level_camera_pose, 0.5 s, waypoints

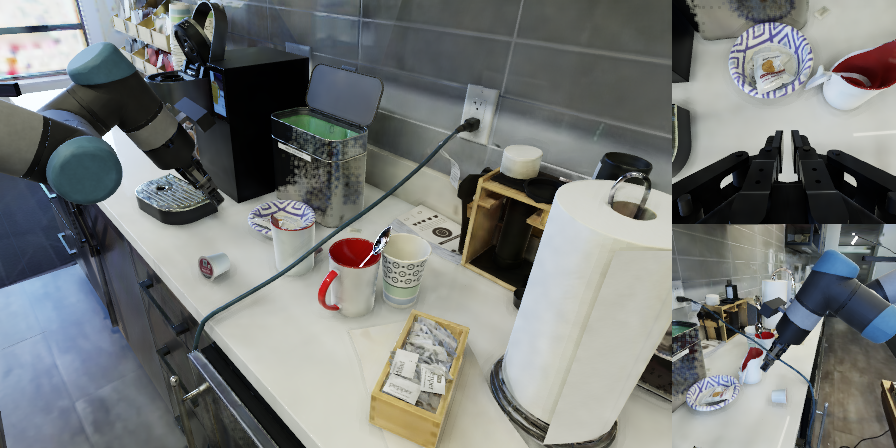R -222 376 719, 37 87 33, 62 3 -78, 9. Camera 528, 1 52 86, 100 -2 0
R444594430537587533562503422009

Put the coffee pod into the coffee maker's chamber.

R441600421537583541497545411067
